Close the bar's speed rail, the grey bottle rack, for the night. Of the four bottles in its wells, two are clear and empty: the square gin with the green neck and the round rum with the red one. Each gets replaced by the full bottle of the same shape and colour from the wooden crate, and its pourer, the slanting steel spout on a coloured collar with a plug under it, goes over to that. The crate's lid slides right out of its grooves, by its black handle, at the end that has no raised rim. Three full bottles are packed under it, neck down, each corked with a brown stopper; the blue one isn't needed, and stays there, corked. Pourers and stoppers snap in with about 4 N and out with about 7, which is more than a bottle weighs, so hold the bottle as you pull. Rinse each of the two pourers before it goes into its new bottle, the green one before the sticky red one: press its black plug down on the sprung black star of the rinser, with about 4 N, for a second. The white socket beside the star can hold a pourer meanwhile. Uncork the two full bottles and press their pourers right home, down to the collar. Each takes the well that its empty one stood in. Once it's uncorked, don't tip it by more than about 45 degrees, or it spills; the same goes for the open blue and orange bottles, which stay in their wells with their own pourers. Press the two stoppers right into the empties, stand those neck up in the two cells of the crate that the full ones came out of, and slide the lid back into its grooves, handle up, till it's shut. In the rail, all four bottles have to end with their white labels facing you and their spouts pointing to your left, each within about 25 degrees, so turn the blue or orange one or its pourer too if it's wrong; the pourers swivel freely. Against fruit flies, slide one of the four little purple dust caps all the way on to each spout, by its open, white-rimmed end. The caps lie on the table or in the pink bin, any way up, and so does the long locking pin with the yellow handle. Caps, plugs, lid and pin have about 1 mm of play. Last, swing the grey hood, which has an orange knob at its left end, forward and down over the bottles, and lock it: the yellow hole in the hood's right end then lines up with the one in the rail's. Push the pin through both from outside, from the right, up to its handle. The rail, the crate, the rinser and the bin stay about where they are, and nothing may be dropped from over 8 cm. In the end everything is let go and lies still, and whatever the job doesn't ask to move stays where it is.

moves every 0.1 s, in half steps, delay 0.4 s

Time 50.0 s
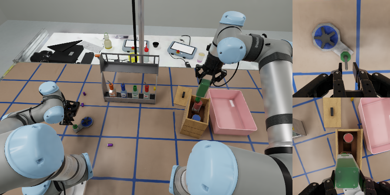C551 R575640386500600500595500469047 L389713372499600500494500400026

R474466503
R480474502
R488482500
R492488501
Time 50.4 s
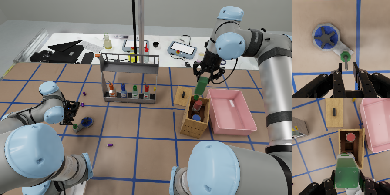C551 R572636387500600500595500469047 L389713372499600500494500400026

R496492501
R498494500
R498496500
hold
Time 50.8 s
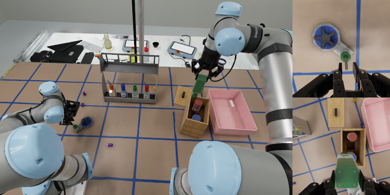C551 R569633387500600500595500469047 L389713372499600500494500400026

hold
hold
hold
hold
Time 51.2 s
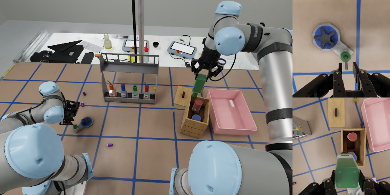C551 R569633387500600500595500469047 L389713372499600500494500400026

R498502502
R494510509504494497490
R484520521507484493490
R470534536510474488490
R454548547515462483490
R438560558519452480490
R417568566524442475490
R397576570527434473490
R377580570531428470490
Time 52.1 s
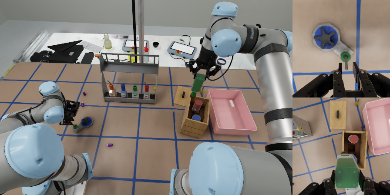C551 R567634390502600502597498474047 L389713372499600500494500400026

R357582563535424467490
R339582552537420467490
R323580535540420466490
R313576514542420466490
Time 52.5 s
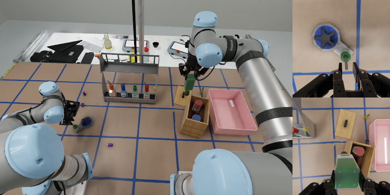C551 R560640396509599511599492493047 L389713372499600500494500400026

R307570491544420465490
R305562469545422467490
R309554446547426467490
R319546426546430471490
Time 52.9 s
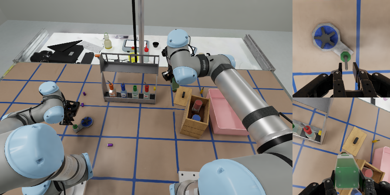C551 R542650404516594530595477522047 L389713372499600500494500400026

R333538409546434473490
R351532397542440476490
R372524390541446478490
R392520390537452481490
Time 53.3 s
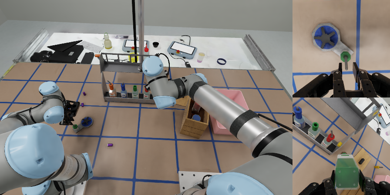C551 R516659402514583554576456547047 L389713372499600500494500400026

R411514394534460486490
R432510405528466489490
R449508420523474492490
R466506439515482493490
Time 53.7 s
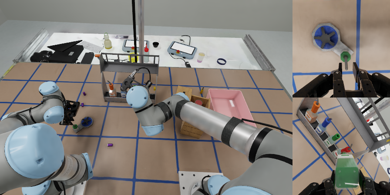C551 R499663393507572569559441555047 L389713372499600500494500400026

R481504461509488496490
R490504477506494497490
R496502489
R499502494
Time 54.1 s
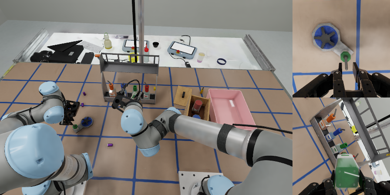C551 R488664380498561580545430555047 L389713372499600500494500400026

hold
hold
hold
hold
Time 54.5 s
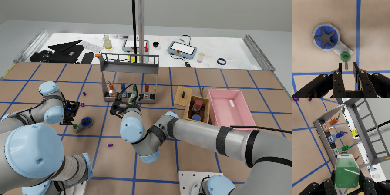C551 R486664376496558581543428554047 L389713372499600500494500400026

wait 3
L504502501
L514502501497496494500
L531502504492492487500
L554502506484486479500
L577500510476478470500
L599496510467472463500
L620488508457464457500
L638478507449458455500
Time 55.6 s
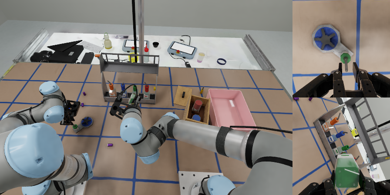C551 R486665376496558581542427554047 L390713372500600499495499400026

L652464506438450452500
L664450504428444454500
L672434505417440458500
L676420508408438462500
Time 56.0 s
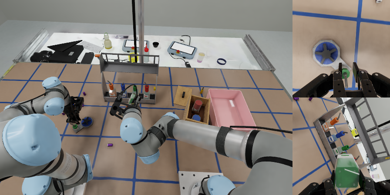C551 R486665376496558581542427554047 L401713373516598487505486401026

L677406512398436468500
L676396518392436475500
L672388527385438483500
L667384534382440491500
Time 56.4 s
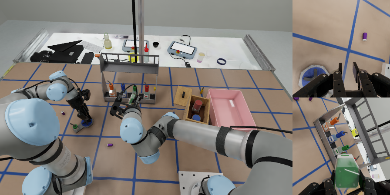C551 R486665376496558581542427554047 L420708374540586467520457412026

L659384544380444498500
L650388552381448504500
L641396557384454509500
L629408561388460513500
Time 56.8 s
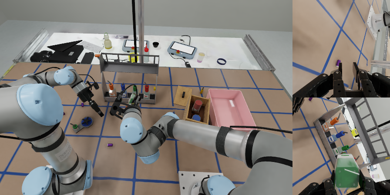C551 R486665376496558581542427554047 L441696375560560448532422447026

L617420562397466515500
L603434560407472515500
L587448555421476515500
L570460546437482514500
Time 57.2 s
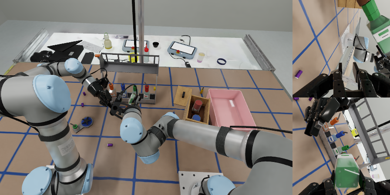C551 R486665376496558581542427554047 L460682381573532440539408498026

L551474533453488511500
L533484522471492507500
L519492513482496503500
L509496506490498502500
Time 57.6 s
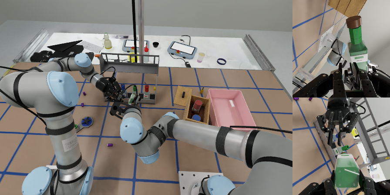C551 R486665376496558581542427554047 L472674387579514441542416535026

L505500503
hold
hold
hold
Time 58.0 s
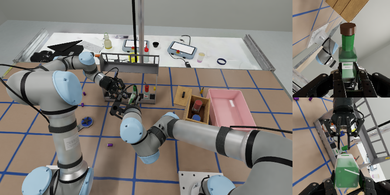C551 R486665376496558581542427554047 L477671391582507443543426552026

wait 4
L507500495502500500540
L514502489500500500540
L518502488500500500540
L521500484500500500540
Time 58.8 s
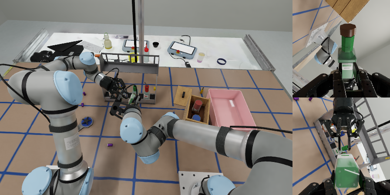C551 R486665376496558581542427554047 L478671391582506443543427554026

L521500484500500500530
L521500484500500500515
L518500487
L516498487
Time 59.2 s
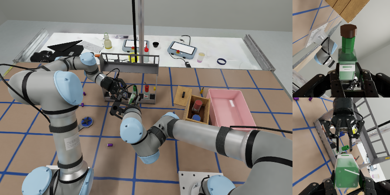C551 R486665376496558581542427554047 L479671391582506443543427554043

L516498487
L514498487
L514498487
L514498489
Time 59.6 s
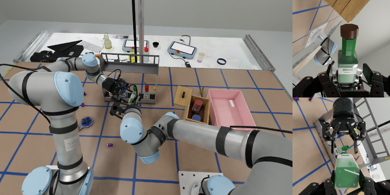C551 R486665376496558581542427554047 L482672389582506443543427554065

L512498490
L512498490
L510500490
L509500492
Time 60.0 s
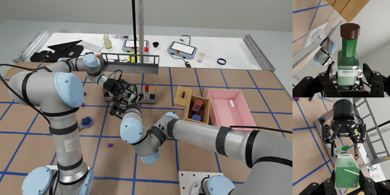C551 R486665376496558581542427554047 L483672388582506443543427554065

L509500492
L507498493
L507498493
L507498493
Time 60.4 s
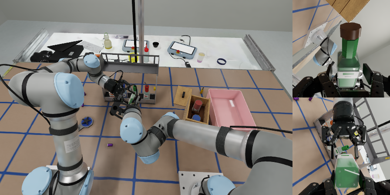C551 R486665376496558581542427554047 L485672387582506443543427554065

L507498493
L507498495
L507498495
L505498495
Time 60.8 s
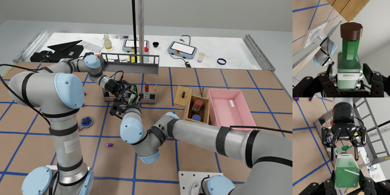C551 R486665376496558581542427554047 L486672386582506443543427554065

L505498495
L505498495
L505498495
L505498495
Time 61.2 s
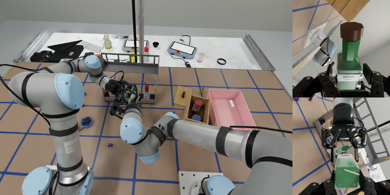C551 R486665376496558581542427554047 L486672385582506443543427554065

L503498495
L503498495502500500460
L502498498502500500460
L500498498502500500460
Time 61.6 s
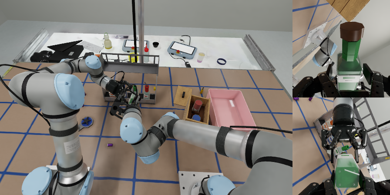C551 R486665376496558581542427554047 L487672385582506443543427554065

hold
L498500500500500500460
L498500500500502500460
L498500500500502500460
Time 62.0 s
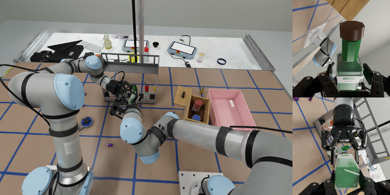C551 R486665376496558581542427554047 L488672384582506443543427554065

R500500500500500500518 L498500500500502500460
R500500500500500500518
R500500500500500500518
R500500500500500500518
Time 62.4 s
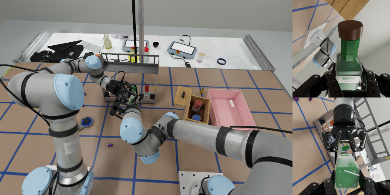C551 R486665376496558581542427554047 L488672384582506443543427553047

R500500500500500500517
hold
R500494490
R500486480
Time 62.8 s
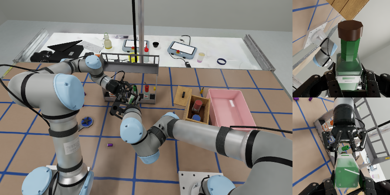C551 R486665376496558581542427554055 L488671384582506442543427553047

R500486480
R501482473
R502480469
R502484475
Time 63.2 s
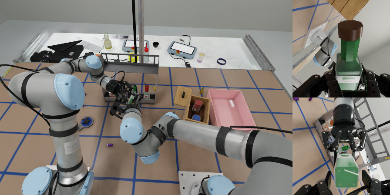C551 R486664376496558581542427554065 L488672384581506442543427553047

R505480473498502500500
R507478472496504503500
R514474475492508503500
R520468478491512506500
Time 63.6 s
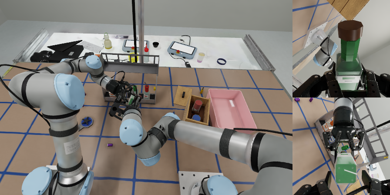C551 R486662373496558581542427554065 L488672384581506442543427553047

R525466481487514508500 L500504498508498501490
R530466484485518509500 L500508498519498503490
R524472489489514508500 L500508498517498503490
R527474491487516508500 L500512500529498505490
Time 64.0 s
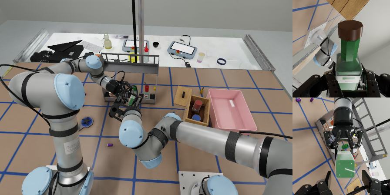C551 R487660370497559581544428554065 L488672385581506442543427553047

R527472491487516508500 L498516500538498505490
R521478492489514506500 L498514500531498504490
R523476492489514508500 L498516500540498507490
R525474491487516508500 L498520502546496508490
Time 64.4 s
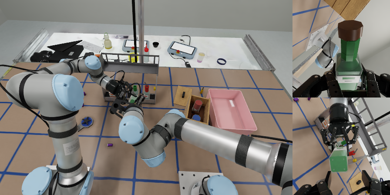C551 R490656368500563577549433555065 L488673384582510443543424549047

R521478494491514506500 L498516500538498507490
R523476494489516508500 L498518502544496508490
R527474491487516508500 L498520500548496507490
R521478494489514506500 L498516500538498507490
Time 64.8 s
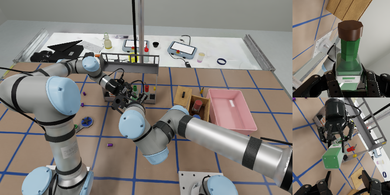C551 R493653367503567574555437555065 L488675384582519446545419538047

R523476494487514508500 L498518500544498506490
R525474493487516508500 L498520502548498507490
R529472493484520511500 L498522502554496508490
R531470492480526512500 L498524502559496509490
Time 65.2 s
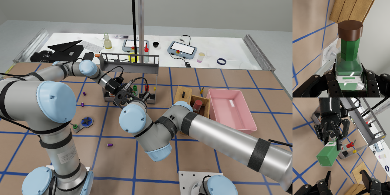C551 R496651366505570571560441554065 L487677385582531452547415524047

R530472496474532515482 L498526502563496511490
R527476501471538518482 L498526500563496511490
R518486509467542520482 L498526500565496510490
R507498515467542520490 L498526502565496510490
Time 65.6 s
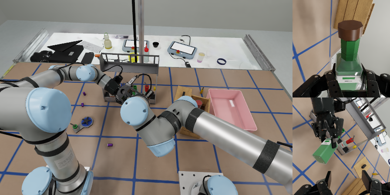C551 R499648365507575566565446553065 L487680385581543460549413507047

R496510521469540518493 L498524502565496510490
R488520525473536517500 L498524502565496510490
R482524526476532515500 L498524502565496510490
R478528526478528512500 L498524502565496510490
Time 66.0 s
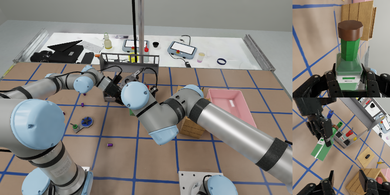C551 R502645365511582556576457548050 L487683385580555474553416485047

R475530527480524512500 L498524502565496510490
R475532527482522512500 L498524502565494510490
R480524522485518509500 L498516500550496509490
R480526522485516509500 L498516500550496509490
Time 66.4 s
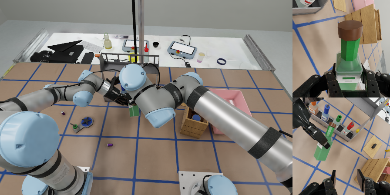C551 R501647368512589544586468540046 L487686385577563492557426465047

R478526522485518509500 L498516500550496509490
R483520517489514506500 L498514500540498507490
R481522518489516506500 L498514502544496508490
R479524520487516506500 L498518502548496507490
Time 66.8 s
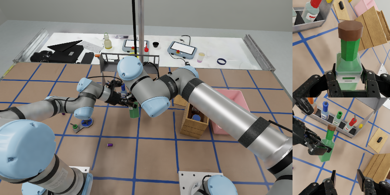C551 R498650371512593536591475534046 L486689386575566510560439448047

R483520517489512506500 L498514502538498507490
R481522520487514506500 L498516502544498506490
R479524520487516508500 L498518500548496507490
R476528523485518509500 L498520500554496508490
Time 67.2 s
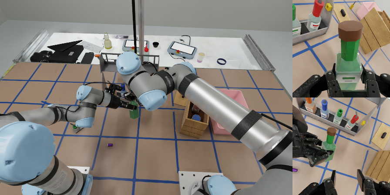C551 R496653373511595530593480529046 L486691386572565523563452439047

R474530525485520509500 L498522500559496509490
R479524520487516506500 L498516500546496508490
R479526520487516506500 L498516500544496508490
R479526520487516508500 L498514500542498506490
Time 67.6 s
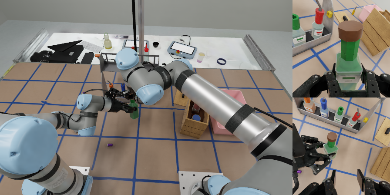C551 R494655375510596525596484525046 L486693386570562536565466432047

R483522517489514506500 L498512500534498506490
R483522517489514506500 L498510500531498504490
R483520517489514506500 L498510500527498505490
R483520517489514506500 L500508500523498504490
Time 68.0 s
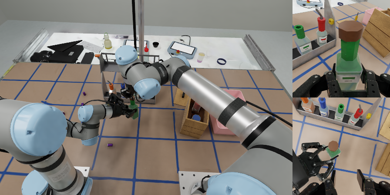C551 R491658378509598519598488518046 L486695387567555550567484428047

R483520517489514506500 L500506500517500503490
R483520517489512506500 L500504500511500502490
R484518515491512506500 L500504500506500501490
R486516515491510506500
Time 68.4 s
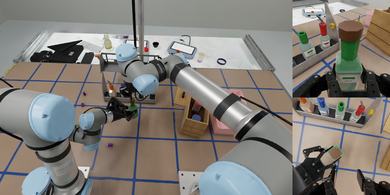C551 R489661380507599514599491513046 L485697387566549558568495427047

R490514510493508505500
R490512510494508503500
R492512510494508503500
R492512510494506503500
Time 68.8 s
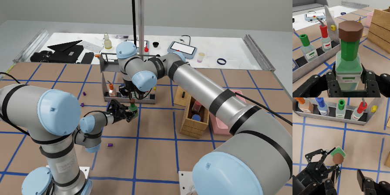C551 R487663382505599509600494508046 L485697387565546560568500427047

R492510510494506503500
R492510510494506503500
R491510508494506503500
R493510507496506503500
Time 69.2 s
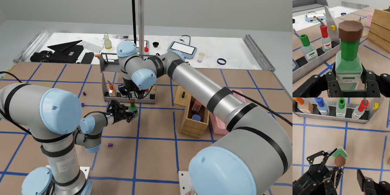C551 R486664383504600507600496505046 L485697387565546561568501427047

R493508505496504503500
R495506505
R495506505496504503500
R495506505
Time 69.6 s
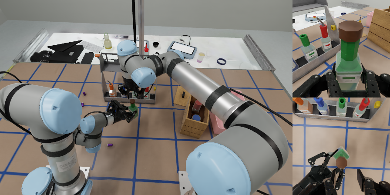C551 R485665384502600504600497503046 L485698387565546561568501427047

R495506505496504501500
R495508505
R495508505496504501500
R495508505
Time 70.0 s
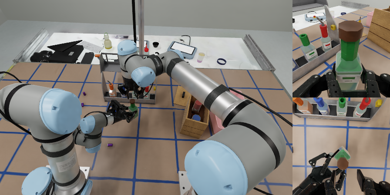C551 R484666384501600503600499501046 L485698387565546561568500427047

R495506505496504503500
R495506505496504503500
R495506507496504503500
R495506505
